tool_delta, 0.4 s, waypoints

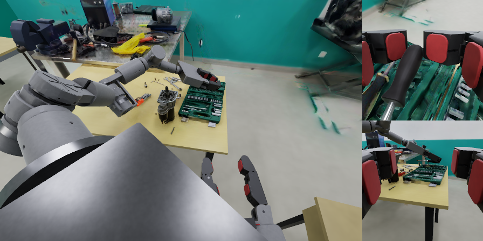R 138 469 234, -6 -3 100, 100 1 6, 106. L 237 587 836, 86 46 23, 24 3 -97, 2. Base. Head 46 48. Camera 675, 0 75 67, 100 0 0

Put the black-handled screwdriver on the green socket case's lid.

R500500500500500500499 L498502509500500500498 B500500500
